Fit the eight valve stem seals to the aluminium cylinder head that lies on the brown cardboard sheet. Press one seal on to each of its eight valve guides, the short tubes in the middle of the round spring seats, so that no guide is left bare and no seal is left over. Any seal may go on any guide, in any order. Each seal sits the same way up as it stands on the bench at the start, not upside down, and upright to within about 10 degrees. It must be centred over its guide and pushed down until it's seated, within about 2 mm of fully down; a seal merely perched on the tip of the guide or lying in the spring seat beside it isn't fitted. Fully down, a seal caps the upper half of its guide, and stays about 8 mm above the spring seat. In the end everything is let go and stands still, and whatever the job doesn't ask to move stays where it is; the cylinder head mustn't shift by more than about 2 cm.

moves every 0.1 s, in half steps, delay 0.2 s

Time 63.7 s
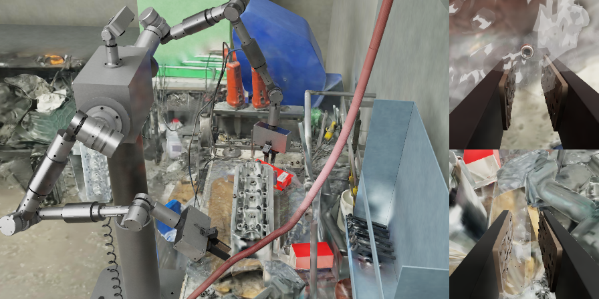C536 R499797523578562494491501400019e351772537 L541829681495600492416500554019e503673700

L500502496
L500504496
L498504496
L498504496
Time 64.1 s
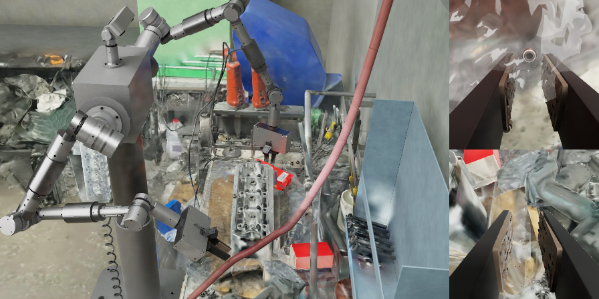C536 R499797523578562494491501400019e351772537 L541829680495600492416500554019e503673699

L498504496
hold
hold
hold
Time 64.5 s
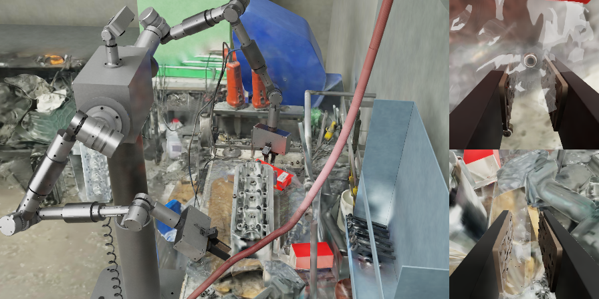C536 R499797523578562494491501400019e351772537 L540830679495600492416500554019e503674699

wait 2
L503502506
L505504510
L500510504
L496514496
L498508496
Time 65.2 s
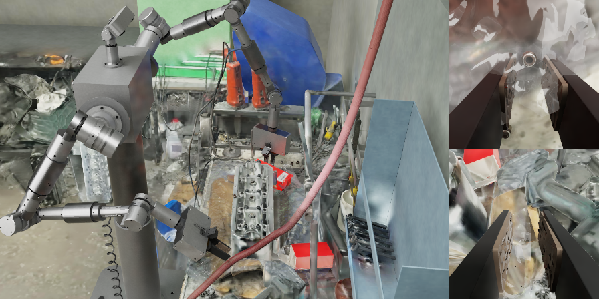C536 R499797523578562494491501400019e351772537 L540831680495600492416500554019e503674699

L500506500
L500508500
L498506500
hold
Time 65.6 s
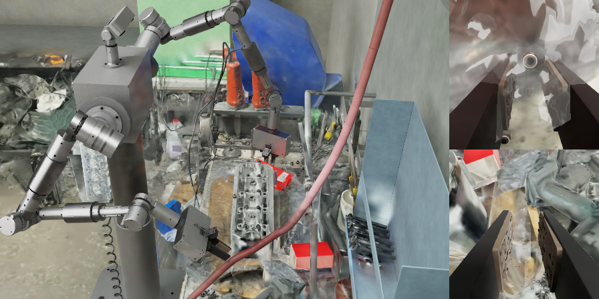C536 R499797523578562494491501400019e351772537 L541832680495600492416500554019e504676699

L500502500500500500488
L500500500500500500488
hold
hold
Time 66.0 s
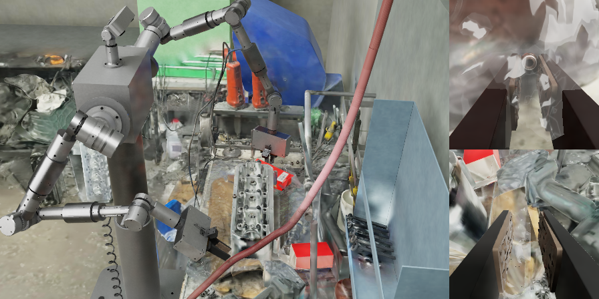C536 R499797523578562494491501400019e351772537 L540833680495600492416500554012e504676699

hold
L500494504500500500504
L501486506
L502482504
L502480502
L500478502
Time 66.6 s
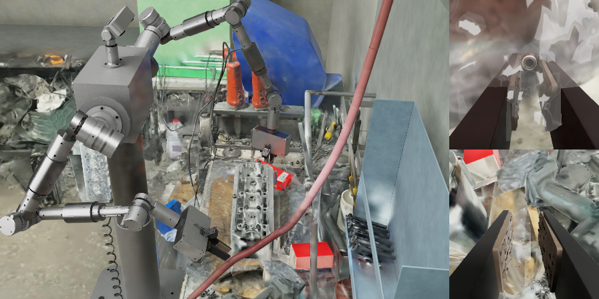C536 R499797523578562494491501400019e351772537 L540832680495600492416500554011e504675699

L500476502
L502486500
L502496500
hold
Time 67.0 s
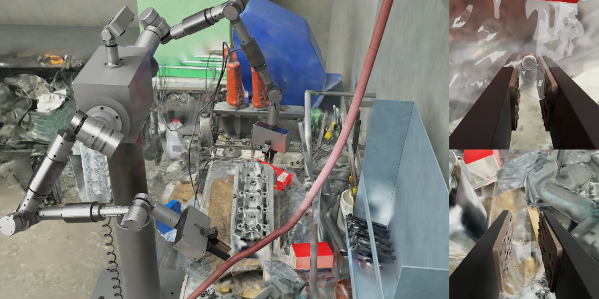C536 R499797523578562494491501400019e351772537 L540828680495600492416501554011e503672700

hold
L521482510e498492502
L564442534e497478512
L590412553e496466521
L575424543e496472517
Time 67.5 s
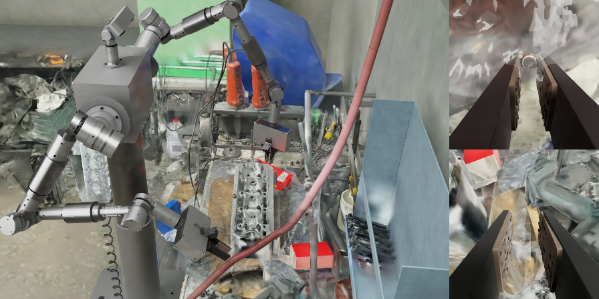C536 R499797523578562494491501400019e351772537 L543825682494599492416499554011e503670700

L530466517e499488506
L508492501
hold
hold
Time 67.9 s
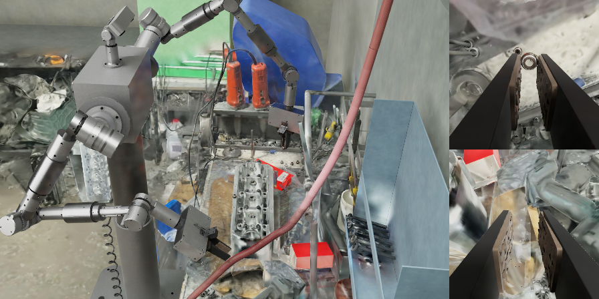C536 R499797523578562494491501400019e351772537 L556812689496600492415501553011e502666703

hold
L498494484e495498492
L494480442498502498500e482492478
L485460389e466484457
L470442344496502498500e448478439
L449434316494502499500e432476426
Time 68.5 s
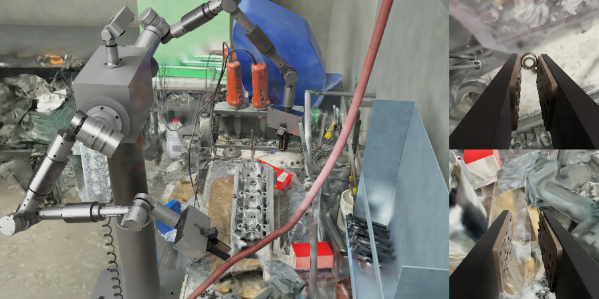C536 R499797523578562494491501400019e351772537 L554811685495600492416501554011e501665701

L424430307496502498500e420478422
L400432309e410480425
L382442323e406486427
L372454348502504500500e407494435
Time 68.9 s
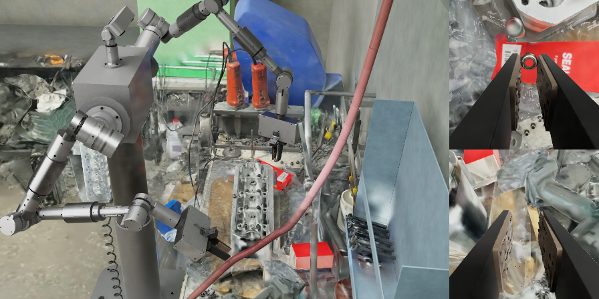C536 R499797523578562494491501400019e351772537 L541796642496599488415503553011e485660684

L373468378504502502500e414500444
L388478407506500501500e427504457
L413488438e445504469
L448496467e466502483
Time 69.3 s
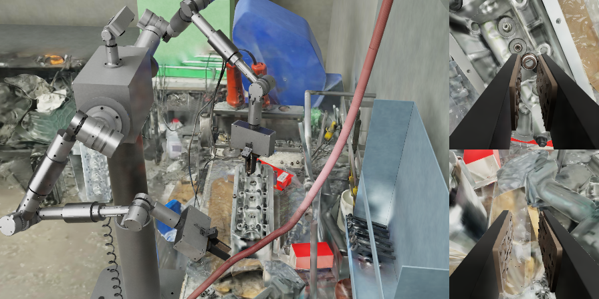C536 R499797523578562494491501400019e351772537 L515787611495599490415501553011e467659672

L481498488e487502493
L496498498
hold
hold
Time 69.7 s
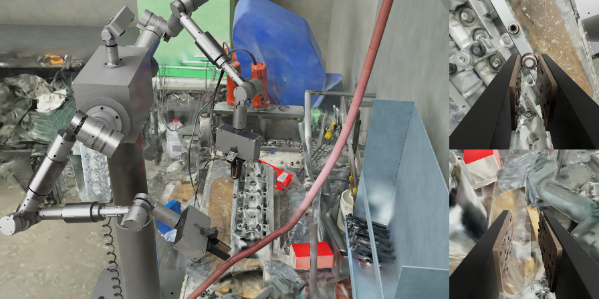C536 R499797523578562494491501400019e351772537 L505785604495599490416501554011e460659668

hold
L500510500
L498520500
L502524500
L506526499
L504528500
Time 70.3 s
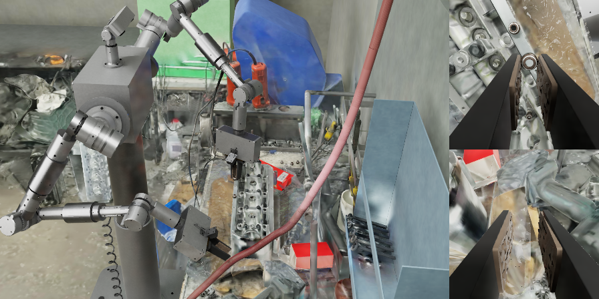C536 R499797523578562494491501400019e351772537 L505787604496599491416501554012e460660668

L500528500
L500528500
L500528500
L500518500
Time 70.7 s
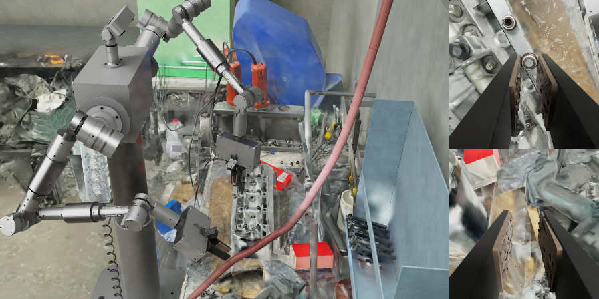C536 R499797523578562494491501400019e351772537 L505793604495599491416501554012e461664666

L500512502
L500512500
L500512500
L500510500
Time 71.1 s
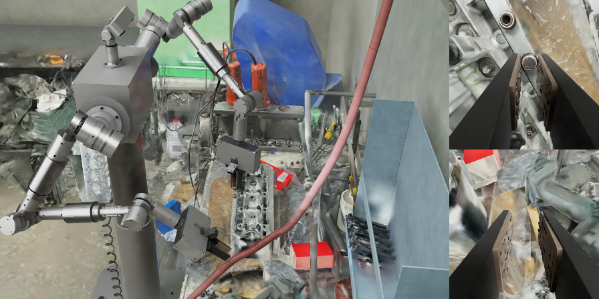C536 R499797523578562494491501400019e351772537 L505797604495599491416501554012e462666666

L500506500
L500504500
hold
hold
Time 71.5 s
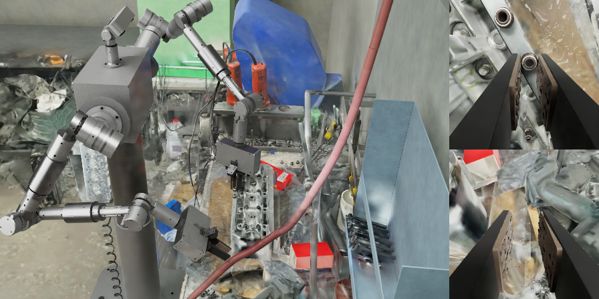C536 R499797523578562494491501400019e351772537 L505799604495599491416501554012e463667665

L500500500502500500514
L500500500502500500507
hold
hold
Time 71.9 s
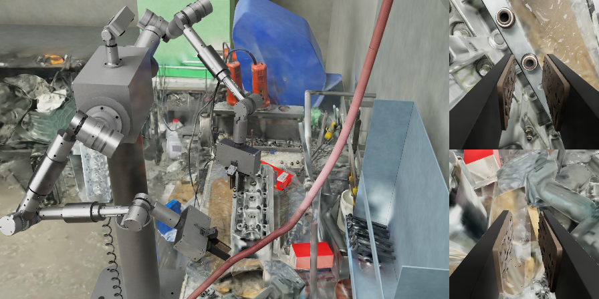C536 R499797523578562494491501400019e351772537 L505799604495600491416501554020e462667665

hold
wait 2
L498492500
L494486501
L496482500
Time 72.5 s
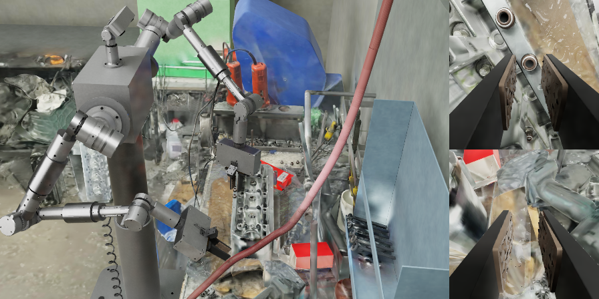C536 R499797523578562494491501400019e351772537 L505799604495600492416500554019e462667665

L500480500
L502480502
L500478500
L500476500
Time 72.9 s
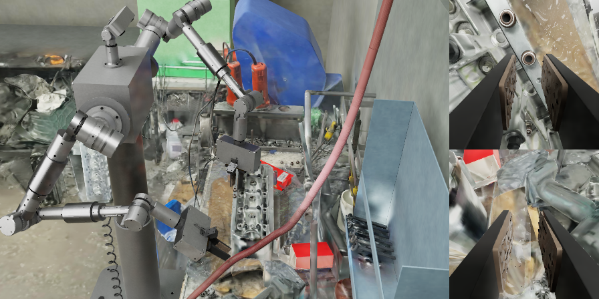C536 R499797523578562494491501400019e351772537 L506796604495600492416501554019e462665665

L500478500
L502478500
L500476500
L500486500
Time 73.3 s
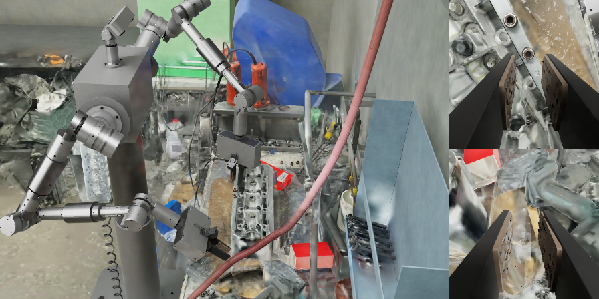C536 R499797523578562494491501400019e351772537 L506791604495600492416501554019e461663666

L500496498
hold
hold
L511500507e504498504
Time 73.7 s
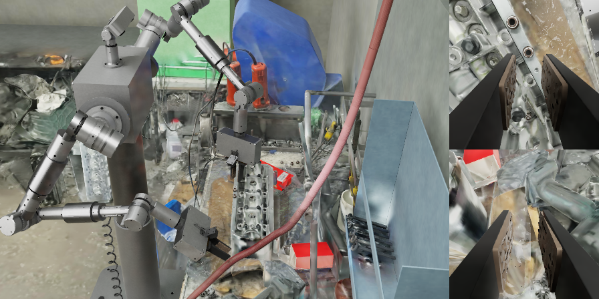C536 R499797523578562494491501400019e351772537 L506788604496600492416501554019e460661667

L539498526500504498500e517496510
L574498553500506496500e532494519
L603500580500506496500e547492527
L621504606499508494500e558494534
L628510632501508494500e565494542
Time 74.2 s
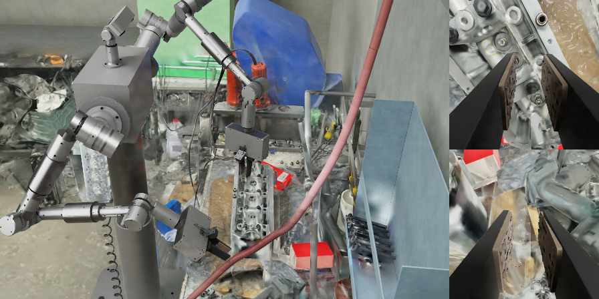C536 R499797523578562494491501400019e351772537 L516787612497600491418503558019e465660670

L622516650504508498500e569498547
L611522666506508497500e570502551
L596526671506506497500e564502554
L573526663506504501500e557506550
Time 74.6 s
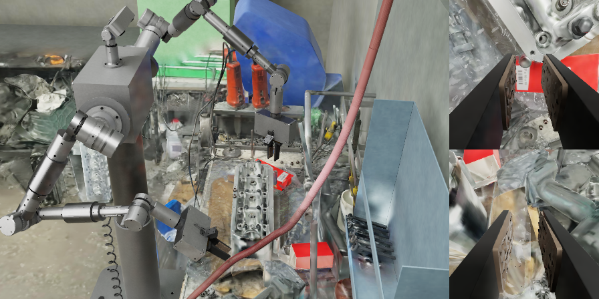C536 R499797523578562494491501400019e351772537 L543790641500600493424505564019e478659679

L551524644506504501500e547506544
L533520609504504502500e534504535
L517512565e520504522
L504506524e507502507
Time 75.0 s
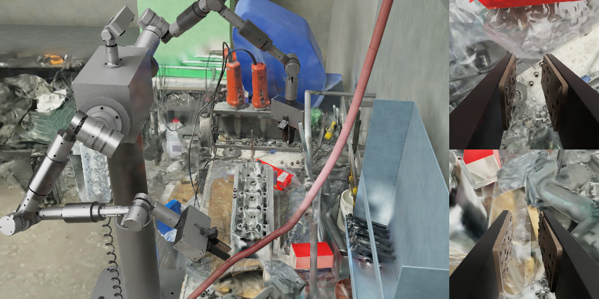C536 R499797523578562494491501400019e351772537 L558795675501600498427501568019e489660689

L502500504
hold
hold
hold
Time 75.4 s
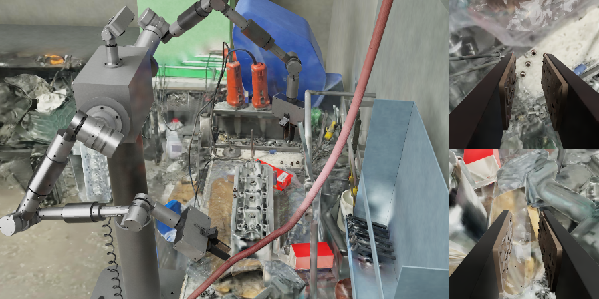C536 R499797523578562494491501400019e351772537 L559797681500600499426501568019e492661691

L504518504502504500500e508514499
L518564514502512500500e533548507
L529614527500518500500e558582520
L526640538500518502500e565602530
L516632541500516502500e555598531
L505590530500512502500e534566523
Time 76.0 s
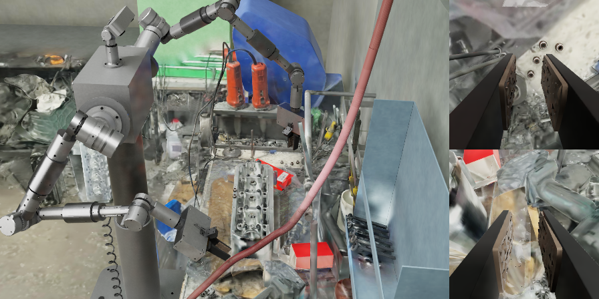C536 R499797523578562494491501400019e351772537 L564808683501600499433501574019e498669693

L497538514e513528511
L500506502
hold
hold
